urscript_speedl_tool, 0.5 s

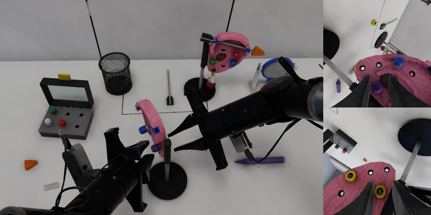R 27 492 302, -79 62 1, 38 50 -78, 24. L -42 487 271, 40 45 80, -28 -77 57, 24. Camera 623, -1 78 62, 100 1 0

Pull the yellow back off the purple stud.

speedl(in_tool([-0.001, 0.002, 0.000, 0.00, 0.00, 0.00]), a=5) # right
rq_move(194) # right
speedl(in_tool([0.000, 0.000, 0.000, 0.00, 0.00, 0.00]), a=5) # left
rq_move(195) # left
